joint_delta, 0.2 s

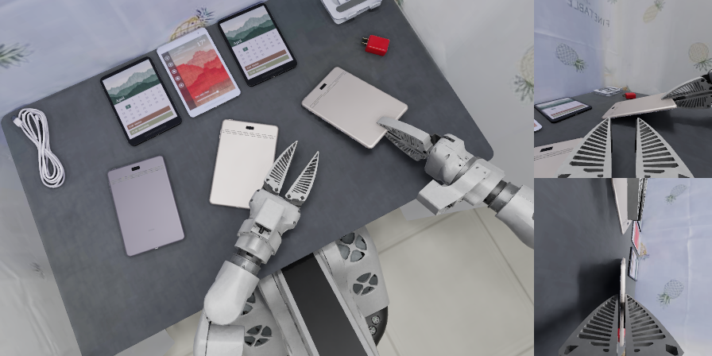R joints -111 -33 13 -107 -57 22 14, 301 -282 64, 88 34 -33, 31 12 94, 8. L joints 81 22 30 -90 -17 -1 -24, 314 -97 66, 61 -78 -15, -79 -61 0, 39. Base. Camera 168 55 774, 18 -8 -98, -41 -91 0

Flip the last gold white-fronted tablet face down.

R501500498504498501496492 L506494487500506500490501 B500500500
